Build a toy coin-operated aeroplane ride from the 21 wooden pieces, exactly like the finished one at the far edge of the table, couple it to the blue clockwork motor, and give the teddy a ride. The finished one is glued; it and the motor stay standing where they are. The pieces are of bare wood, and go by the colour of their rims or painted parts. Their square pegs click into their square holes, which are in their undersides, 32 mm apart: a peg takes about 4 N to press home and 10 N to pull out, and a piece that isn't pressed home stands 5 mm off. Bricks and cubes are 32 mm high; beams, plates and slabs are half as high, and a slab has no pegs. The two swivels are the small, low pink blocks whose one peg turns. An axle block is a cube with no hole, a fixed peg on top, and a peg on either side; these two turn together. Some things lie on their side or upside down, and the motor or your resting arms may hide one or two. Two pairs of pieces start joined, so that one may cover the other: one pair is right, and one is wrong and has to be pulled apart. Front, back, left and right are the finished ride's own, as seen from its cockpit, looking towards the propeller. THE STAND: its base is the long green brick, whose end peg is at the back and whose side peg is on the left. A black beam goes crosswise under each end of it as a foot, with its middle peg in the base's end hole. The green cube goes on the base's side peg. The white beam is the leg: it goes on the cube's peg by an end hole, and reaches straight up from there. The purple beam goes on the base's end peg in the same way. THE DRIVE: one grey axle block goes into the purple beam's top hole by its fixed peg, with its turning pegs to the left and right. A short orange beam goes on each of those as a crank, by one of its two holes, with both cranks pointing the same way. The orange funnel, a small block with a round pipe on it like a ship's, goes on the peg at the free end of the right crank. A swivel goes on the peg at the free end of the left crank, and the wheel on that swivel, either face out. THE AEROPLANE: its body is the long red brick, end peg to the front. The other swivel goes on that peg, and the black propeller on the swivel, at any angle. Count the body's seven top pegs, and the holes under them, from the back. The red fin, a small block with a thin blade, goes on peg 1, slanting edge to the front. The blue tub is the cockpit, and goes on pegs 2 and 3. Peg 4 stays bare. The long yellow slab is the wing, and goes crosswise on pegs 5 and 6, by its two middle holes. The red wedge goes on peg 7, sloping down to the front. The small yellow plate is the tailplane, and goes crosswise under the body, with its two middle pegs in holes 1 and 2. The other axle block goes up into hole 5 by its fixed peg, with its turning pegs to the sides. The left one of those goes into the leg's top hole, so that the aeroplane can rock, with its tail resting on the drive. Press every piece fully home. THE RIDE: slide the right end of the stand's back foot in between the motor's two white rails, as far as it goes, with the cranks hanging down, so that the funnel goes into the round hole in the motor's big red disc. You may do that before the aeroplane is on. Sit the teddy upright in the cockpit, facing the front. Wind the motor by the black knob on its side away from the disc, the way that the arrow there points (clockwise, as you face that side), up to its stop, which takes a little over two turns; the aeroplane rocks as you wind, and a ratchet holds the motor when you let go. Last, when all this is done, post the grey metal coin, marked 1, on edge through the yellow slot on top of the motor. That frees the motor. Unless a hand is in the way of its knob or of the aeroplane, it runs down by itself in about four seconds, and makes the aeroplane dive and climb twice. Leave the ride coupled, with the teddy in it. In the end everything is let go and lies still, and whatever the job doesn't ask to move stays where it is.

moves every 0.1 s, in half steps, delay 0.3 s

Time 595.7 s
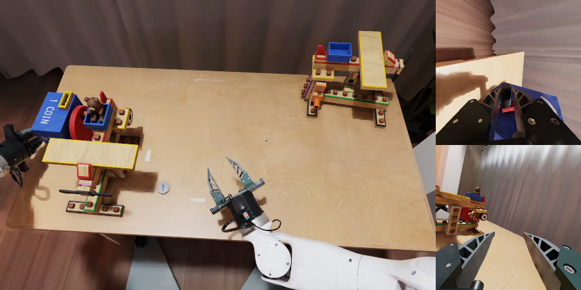C562 R498670331451488586586474545053e588630252 L367691367523549584505413550017e380595276

L505506532500500500505
L505502534
L505494532500500502509
L504490530
L506480528
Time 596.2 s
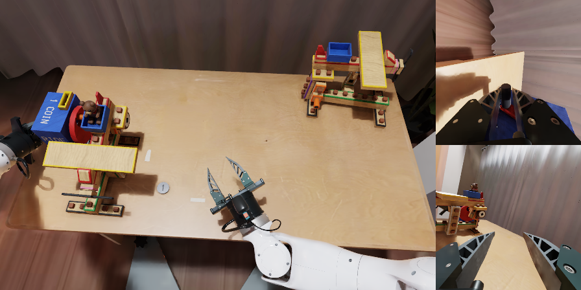C562 R498670331451488586586474545053e588630252 L368693375523549584505413549017e384602280

L507466532
L507450536506500498500
L507438540508500497500
L505428538510498497500
L505428532512498497500
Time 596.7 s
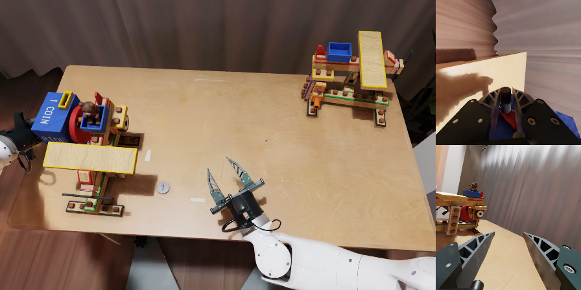C562 R498670331451488586586474545053e588630252 L368694378522554581507416554017e385602281

L502434520510500497490
L499442508506500498490
L498450496
L497462486
L496470478
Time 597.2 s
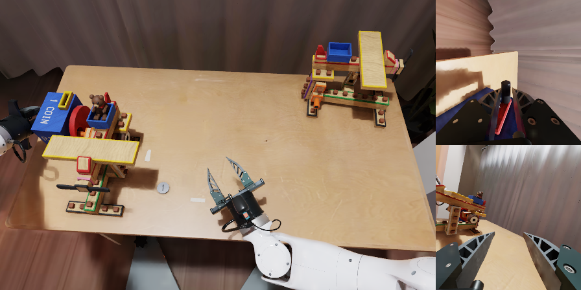C562 R498670331451488586586474545053e588630252 L369683381523551583507414551017e383594280

L496476472
L495486466
L495494464
L496500472e482494473
L496508476498500500504e486498479
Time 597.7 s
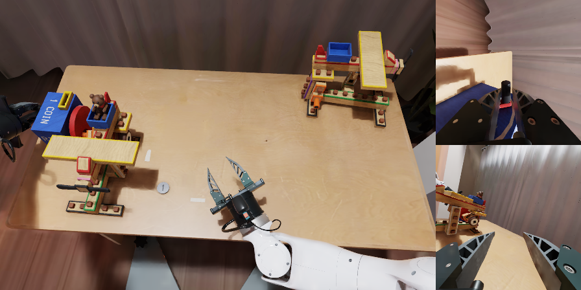C562 R498670331451488586586474545053e588630252 L368674377523549584506413549017e379586275

L496512476
L496514474
L496516472
L496518474496500500506
L496520474
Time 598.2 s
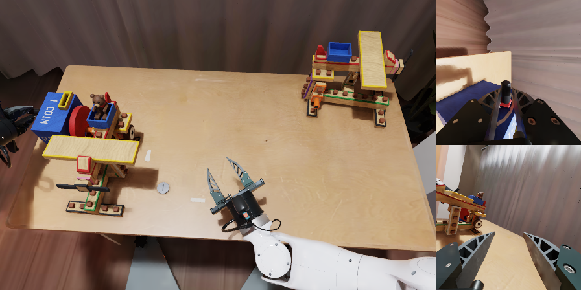C562 R498670331451488586586474545053e588630252 L368672373523548585505412548017e375583270

L496522476494500500508
L496524476494500502500
L496524478494500502500
L496522480494500500500
L496522480492500501500e504498506
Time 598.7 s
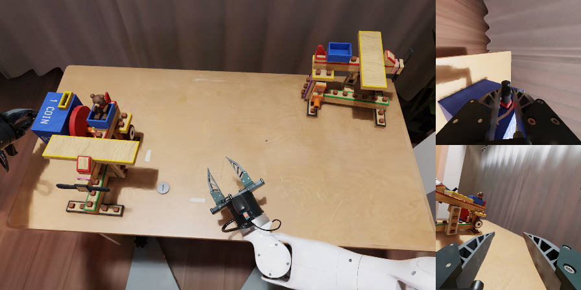C562 R498670331451488586586474545053e588630252 L368672371523547585505412547017e374583268

L497522482492500503500e504498506
L497522484494500502500
L497518486
L499514490
L499508492
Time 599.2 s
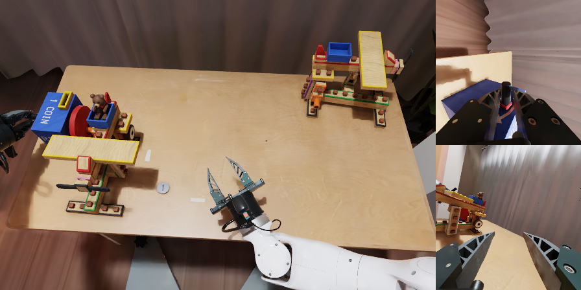C562 R498670331451488586586474545053e588630252 L367673370523548585505412548018e375582268

L499508492
L499508492
L499508492
L499508492
L499508492
L499510492
L499510492
L499508492
L499508492
L500506498496502500504
L500504504
L499502510498500500490
L499502512
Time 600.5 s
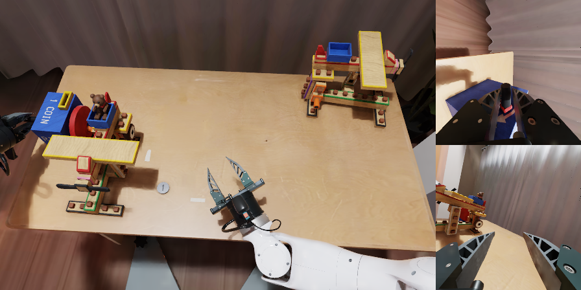C562 R498670331451488586586474545053e588630252 L367674369523549584505413549017e375583269

L500504506
L500506506
L499504508
L499506506
L498506500498500502521
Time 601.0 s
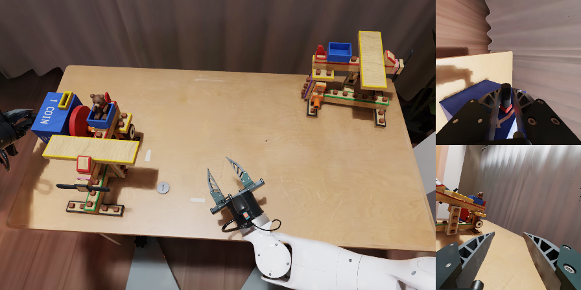C562 R498670331451488586586474545053e588630252 L368673372523548584505413549017e376583270

L498506498498500502521
L500502498498500500514
L500494504
L500492506
L500492506
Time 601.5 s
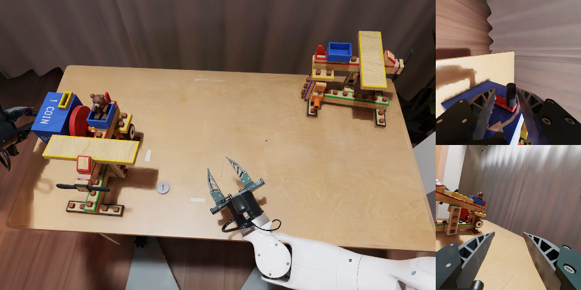C562 R498670331451488586586474545053e588630252 L367675372523550583506414551036e376583271

L500494506
L500494504
L502496504
L502498502
hold
hold
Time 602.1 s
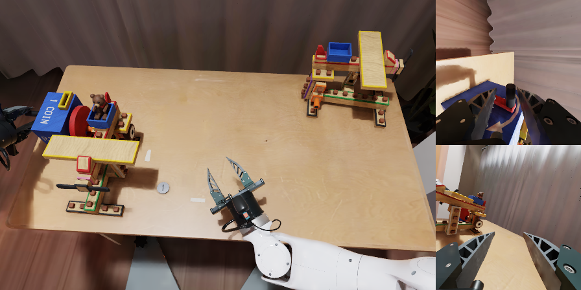C562 R498670331451488586586474545053e588630252 L367675372523550583506414550037e376583270

R488510497492496497500 L497488482
R475518494483492491500 L491476463
R463524491477490488500 L480472453
R459528489473488486500 L482470455
R455528488471486484500 L490480475
R455526490471486484500 L495490492e506484505
R453526490471486486500 Le512486519
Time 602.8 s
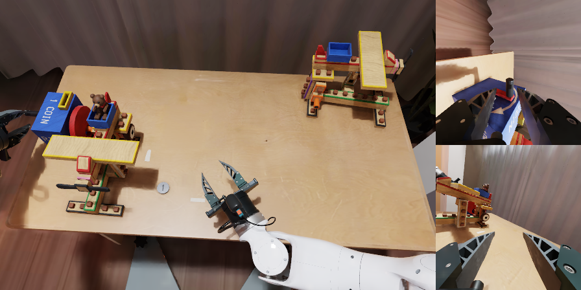C562 R493676329446503584581475553053e589628253 L366670365523551583506414551037e373579265

R451526490471486486500 L500506496
R451526490471486484500 L500508494
R449522492471488486500 L500506496
R449522490471488486500e474508528 L500504498
R451522490473486486500e470508529 Le509494515
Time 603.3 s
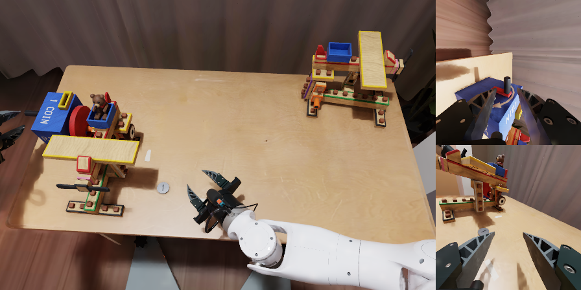C562 R482686326440536572571482568053e587625258 L365668363523550584506413550037e373576263

R468512497483492493500 Le511492517
R474510500488494495500
R476516496485494491500
R474510498487492493500
R476506498490494495500
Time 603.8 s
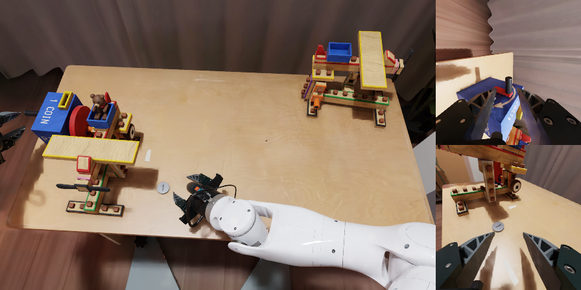C562 R473692323439557555562491578053e582626265 L365669363523550584506414550037e374576265

R488504501494498497500
R488502499494498499500
R488508499492496497500 Le509494511
R486506499492496497500 Le509494511
R486506499494496497500
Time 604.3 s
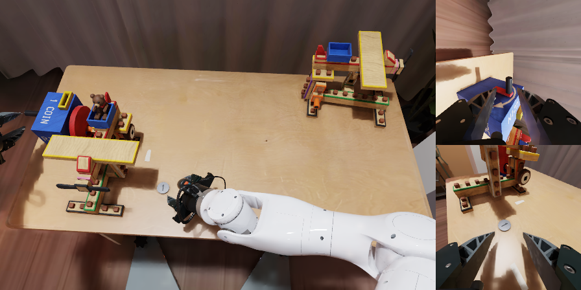C562 R468695322440565546559496581053e578626269 L365669363523550584506414550037e374575265

R486506499494496497500
R490502499
R494498502
hold
hold
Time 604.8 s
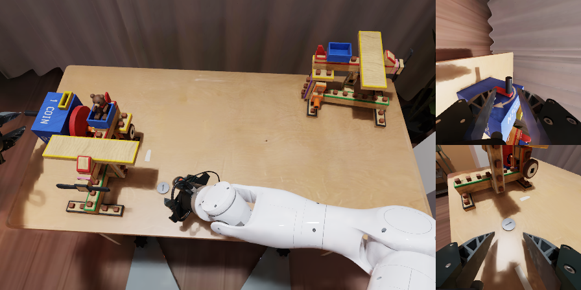C562 R466697321441570540556500583053e575626272 L365669363523550583506414550037e375575266

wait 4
R489512507
R477522514
R475524512
R479522508
R484518505
R486516503
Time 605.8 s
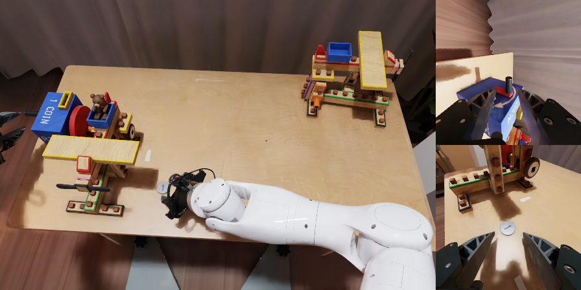C562 R463700324441570540556500583053e571627273 L365669363523550584506414550037e375575266

R488514503
R490510501
R492510503
R492512503
R490514503
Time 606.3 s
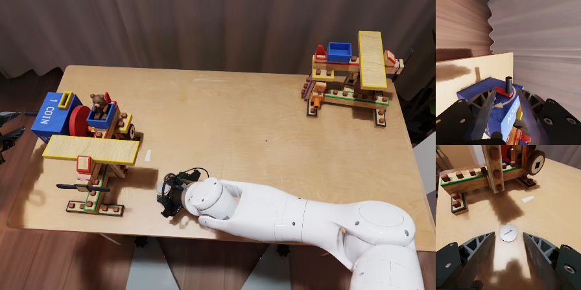C562 R459703325441570540556500583053e567629275 L365669363523550584506414550037e375575266

R492508501
R498504498500498498460
R500502498500498498460
R500502500500500500460
R500502498500500500466
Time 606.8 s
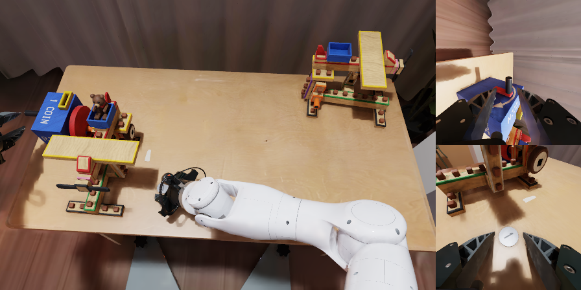C562 R457705326441571540556500583040e565630276 L365669363523550584506414550037e375575266

R500502498500500500466
R500502498500500500466
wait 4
R502474500 L492484473
R502448500 L486468447
R509444511501504512490 L497442462506498500516
R515458517500508520490 L515426489508496497516
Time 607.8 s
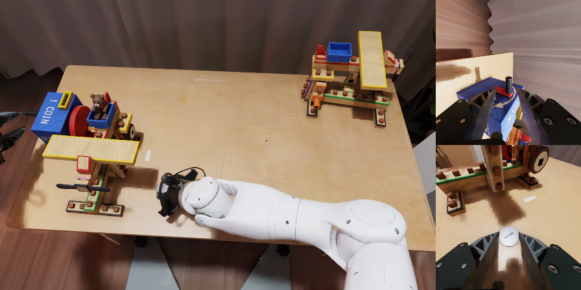C562 R457705326441571539556500583035e565630275 L365668362523550583506414550037e375574266

R523476512497510518490 L522426504508498497509e526440500
R521478510498508520490 L525430514510498499500e529448508
R521480508496508522490 L532438521508498499500
R525482512496510520490 L534438527508498497500
R517486509497508514490 L526454520506498498500
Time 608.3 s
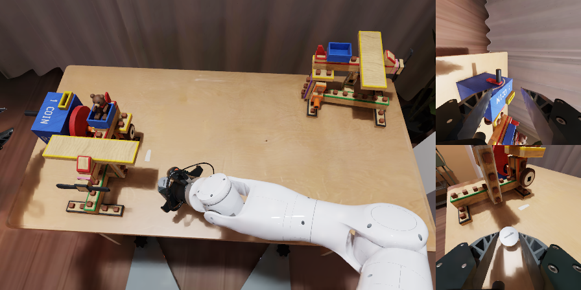C562 R460695327434563541559509580035e572628272 L367653356522546586503411546052e377561261

R517486509499506516490 L526454520506498500500
R517482509498508520490 L530446524508496499500
R525484512496510520490 L535434529510498497500
R517486509497506514490 L528452520506500498500
R517486511499506514490e514510477 L526452520506498500500e524472504
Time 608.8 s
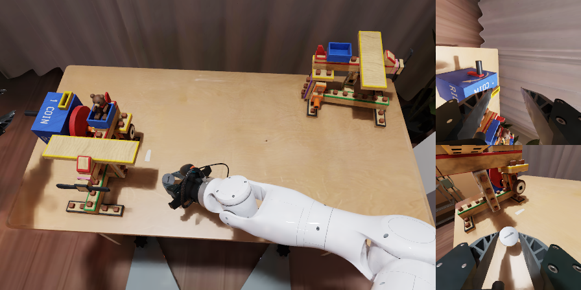C562 R464691329427553544561521576035e577629267 L374640362520540589500409541052e382553261

R519480512498508520490e514512473 L532446523508496497500e528468504
R525484512498510522490 L538436527510498499500
R519490508497508514490 L528454520506500500500
R519490508497508514490 L536458519506498498500
R519480512498508520490 L546454520508496495500
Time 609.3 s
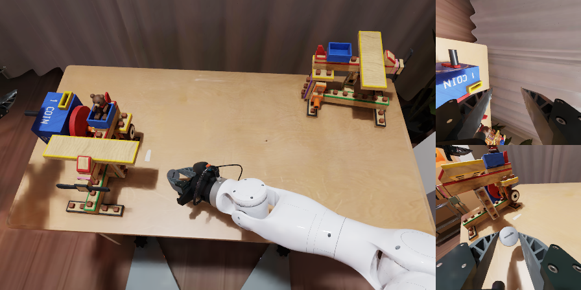C562 R468688330422542547561532572035e581630262 L380629367518535592497407536052e387546260

R525482512498508522490 L558448523508498495500
R519488510499506514490 L540464517
R519488510497508514490 L549476512506500498500
R519480510498508520490 L561482511506496498500
R525482512498510520490 L577480512506496496500e527484512
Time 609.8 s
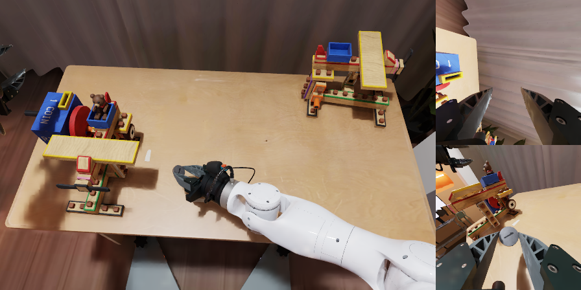C562 R472685332420531551560544567035e583632257 L391617372517529594494405530052e391541259

R519490510499508514490 L557486509e523488510
R517486509499506514490 L556500503502500498500
R519482510498508520490 L564506501502498496500
R525480512498510522490 L580508499500498494500
R519488508497506514490 L556506499
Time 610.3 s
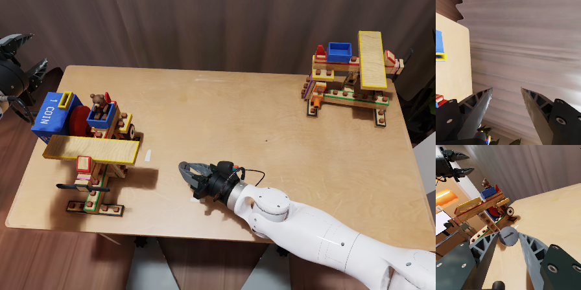C562 R476681333419520555556553563035e584633254 L403614375514525596490404526052e395538261

R517488511497506514490 L558506495500500496500
R521482512497508518490 L563508491
R523482512498508520490 L581512485500500496500
R517486509499506514490 L557510489
R519486510499508514490e497514482 L555512485496502498500e523494514
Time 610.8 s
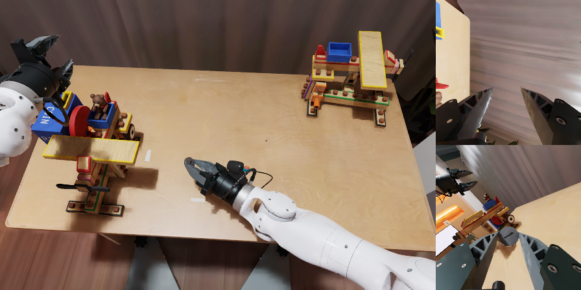C562 R480678335420509560550564558035e584634251 L418615374512523596486404525052e398538264

R521480510498508520490e494516480 L560512479496500498500e527492514
R523480510498510522490 L574514474496502498500
R515486509499506516490 L552512480
R515486509499506516490 L552512480496502498500
R519482510497508518490 L558516473494500499500
